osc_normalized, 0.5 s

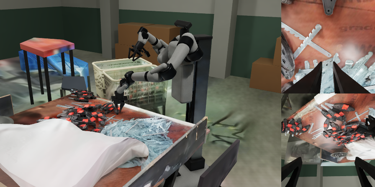R 276 -242 351, 57 3 -82, -2 100 1, 89. L 453 8 69, 5 -7 -100, -99 16 -6, 18. Camera 920 1698 825, -32 -88 -34, -94 35 0

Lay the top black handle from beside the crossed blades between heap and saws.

[0.000, 0.000, 0.000, 0.000, 0.000, 0.000, -0.98, 0.540, -0.020, 0.167, -0.005, 0.007, 0.567, -0.15]
